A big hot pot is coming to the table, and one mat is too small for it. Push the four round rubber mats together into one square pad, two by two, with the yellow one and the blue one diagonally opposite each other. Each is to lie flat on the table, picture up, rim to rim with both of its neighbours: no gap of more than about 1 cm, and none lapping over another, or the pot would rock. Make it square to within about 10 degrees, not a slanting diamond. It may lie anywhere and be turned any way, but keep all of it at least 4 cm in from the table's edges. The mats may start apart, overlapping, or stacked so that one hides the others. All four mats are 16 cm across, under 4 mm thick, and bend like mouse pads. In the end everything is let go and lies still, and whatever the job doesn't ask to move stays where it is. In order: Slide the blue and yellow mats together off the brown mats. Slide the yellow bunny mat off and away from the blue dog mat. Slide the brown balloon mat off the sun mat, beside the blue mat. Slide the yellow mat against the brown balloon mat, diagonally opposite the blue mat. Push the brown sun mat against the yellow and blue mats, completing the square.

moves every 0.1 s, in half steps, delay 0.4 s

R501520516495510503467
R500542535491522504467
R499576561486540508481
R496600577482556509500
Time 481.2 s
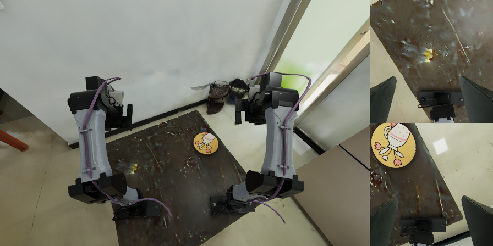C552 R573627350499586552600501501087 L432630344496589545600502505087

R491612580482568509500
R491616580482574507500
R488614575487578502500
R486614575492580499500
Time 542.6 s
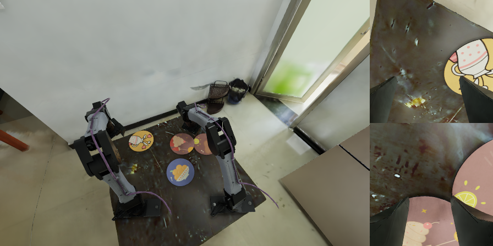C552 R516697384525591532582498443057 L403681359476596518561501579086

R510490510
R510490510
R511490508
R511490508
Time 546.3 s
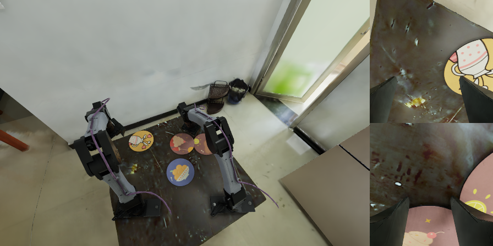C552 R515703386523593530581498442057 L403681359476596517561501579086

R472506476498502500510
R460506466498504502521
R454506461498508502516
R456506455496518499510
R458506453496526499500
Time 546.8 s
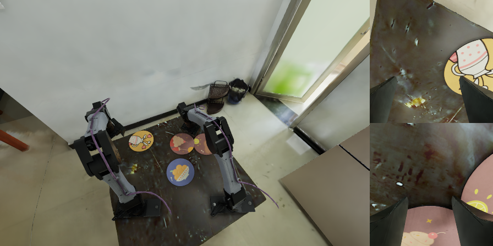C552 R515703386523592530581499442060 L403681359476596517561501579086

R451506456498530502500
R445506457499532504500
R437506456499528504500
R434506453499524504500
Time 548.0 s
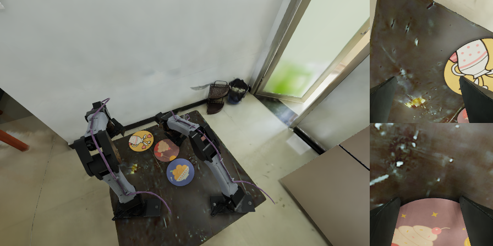C552 R489703370528592528571500430081 L403681359476596517561501579086

R473506470494492501500
R480506474494492501500
R486504477494494501500
R490500478492496500500
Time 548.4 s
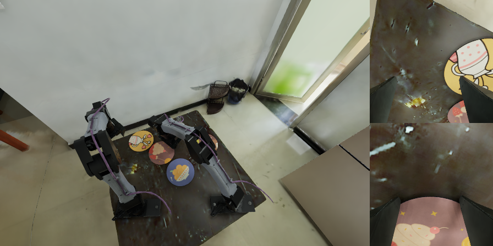C552 R483703366526592531575501434081 L403681359476596517561501579086

R492500478492496500500
R489500482494496501500
R491500482494496501500
R491500482494496501500
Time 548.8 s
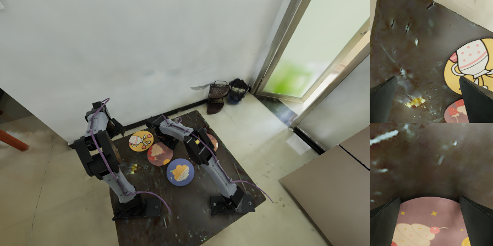C552 R480703364525592531577501436081 L403681359476596517561501579086

R491500482494498501500
R491500482494498501500
R493502484494498501500
R496502491
R499502496
hold
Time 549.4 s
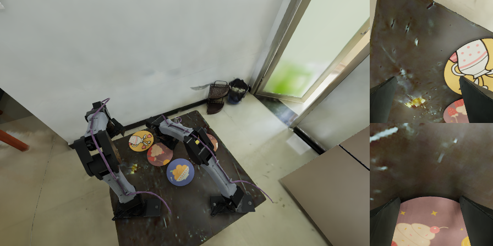C552 R480702364525592531577500436081 L403681359476596517561501579086

hold
hold
hold
R502482511508500500500 L500500500500500500491
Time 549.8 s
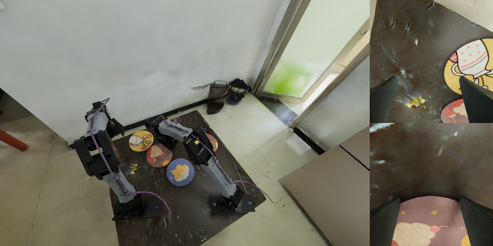C552 R479702362524592529578499437081 L403681359476596517561501579086

R504464521516500499500 L500500500500500500491
R500442535524500501500 L500500500500500500494
R495422548530500504500
R487396559537502509500 L511506494498480498500
R485380560540504514500 L521512488495460495500
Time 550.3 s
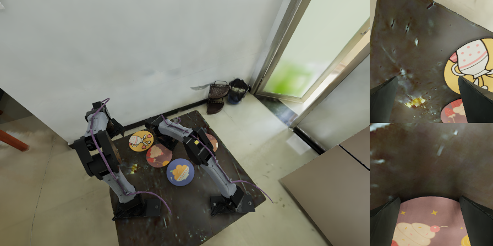C552 R479702362524593529578499437081 L403681359476596517561501579080

R533382571529506509500 L537524476491428496500
R581384580520506504500 L544534472488404498500
R620392588512508500500 L541540467489386506500
R645402593510510500500 L534546462489376514500
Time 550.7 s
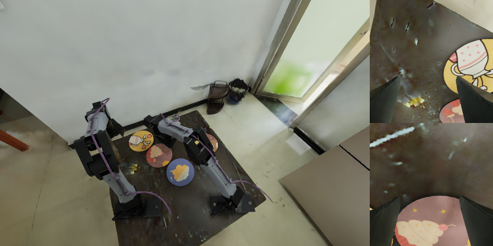C552 R477698367523590537578505437081 L403682358477596516558500581077

R650416577506506499500 L524544460493372527500
R651432553501502496500 L514542460495372536500
R647448540499500496500 L501538462498384542500
R649456532499500496500 L493534464502396545500
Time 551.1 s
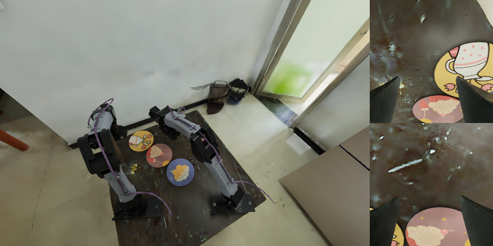C552 R487688377524589540576509435081 L411685354476597499520505598077

R652458523499500496500 L490534490504428531500
R656456517499500496500 L490536512507456516500
R657460507501500496500 L493538525505476505500
R657464501500500498500 L496534532506488499500
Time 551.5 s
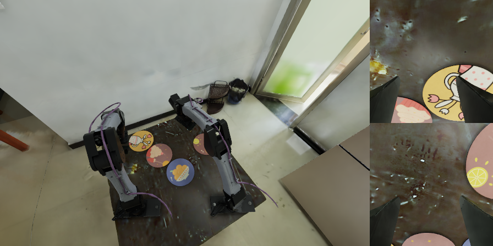C552 R511682387528589536573505432081 L415690349469593479462508592077

R655472486498500498500 L500524533507494495500
R654478480499500496500 L500516531507496493500
R623484476 L501508518505498495500
R590486478 L502504513
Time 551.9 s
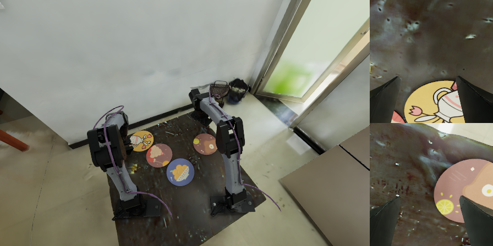C552 R535681390530590531571501429081 L415696350468591473441504581077

R550482483504496499500 L501502506
R523476486504496499500 L499502506
R512472492506498499500 L499502506
R511472494508500500500 L499502504
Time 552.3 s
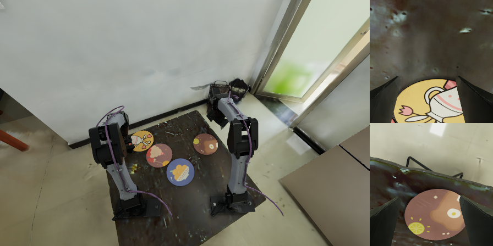C552 R558682389532591527569498427081 L415699354471592475440503580077

R511472494509502498500 L499502504
R511472494509502498500
R511474496509502498500
R509482498506502499500
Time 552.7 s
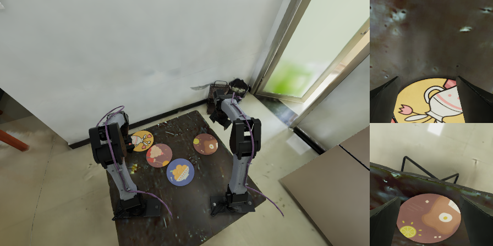C552 R561683388531591526571497429081 L415699354471592475440503580077

R508496500
R508504500
R506504499
R504504501
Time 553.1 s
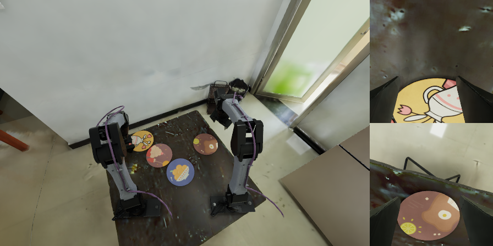C552 R561679387530591529571499429081 L415699355471593475440503580077

R502504500
hold
hold
hold
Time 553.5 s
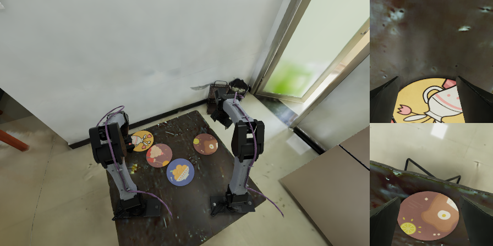C552 R562679387531590530570499429081 L415699355471593475440503580077

hold
L499508504
L499514506
L499518506
L499518504
L499514504
L500510502
L500504500
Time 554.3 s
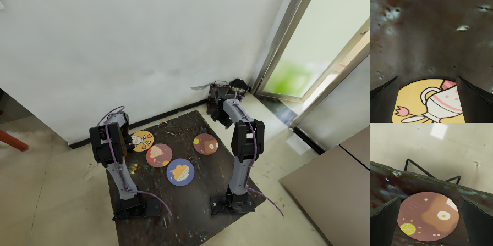C552 R562679387531590530570499429081 L415700356471593476440502580077

hold
hold
hold
L500504498
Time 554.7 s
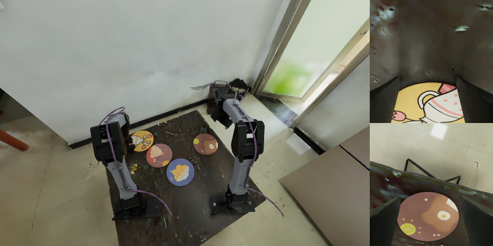C552 R562679387531590530570499429081 L415702357471593476440502580077

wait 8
L504504503
L508506510
L513506519
L518506522
L527506530498504500500
L534506533498508500500
L544506539498510498500
L549506542499510496500
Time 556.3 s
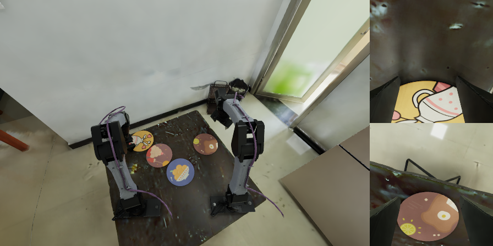C552 R562679387531590530570499429081 L414703359471593476439501579076

L555506543499510496500
L561506542499510496500
L568506541499510496500
L572506540499512496500
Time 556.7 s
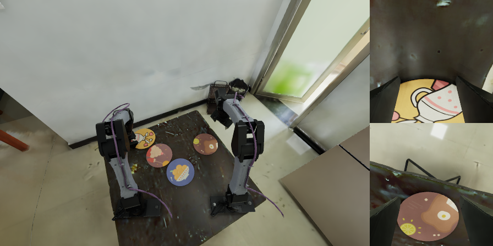C552 R562679387531590530570499429081 L418703365468592477442500582076

L575506536499516496500
L575506534499520494500
L575506532499526494500
L576506531497532493500
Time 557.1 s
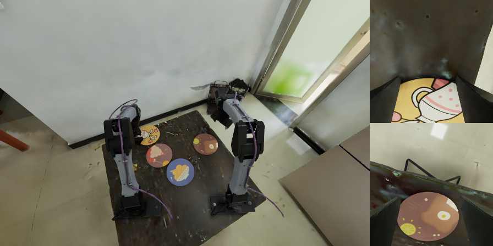C552 R562679387531590530570499429081 L425703373466591479448500586076

L578506529497542493500
L580506529495548495500
L580506527495558495500
L580506527495564495500
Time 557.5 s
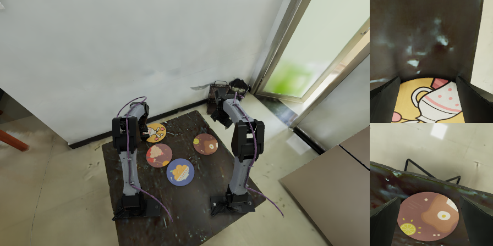C552 R562679387531590530570499429081 L434702379463592483458499591076

L581506525494572497500
L583506526493578497500
L587506525492588499500
L589506525492596500500
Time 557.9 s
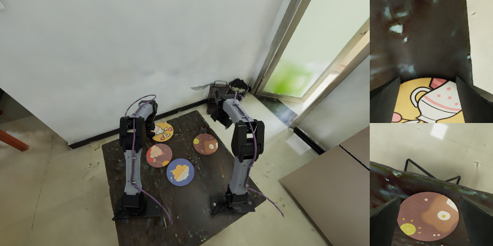C552 R562679387531590530570499429081 L445703385461592493480499598076

L588508519490596500500
L583508512489594502500
L570508505490582500500
L561508499490570500500
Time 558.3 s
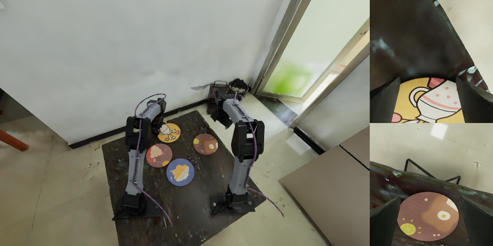C552 R562679387531590530570499429081 L457702391462592509519498598076

L546508492488554500500
L538508491490544500500
L530504491492530499500
L523502488492522499500
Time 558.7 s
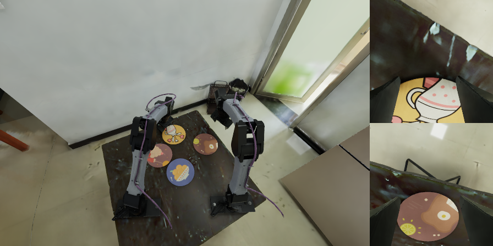C552 R562679387531590530570499429081 L468702396467592523555498584076

L519502487494514499500
L516502489494512499500
L516502489494510499500
L516502489494510499500
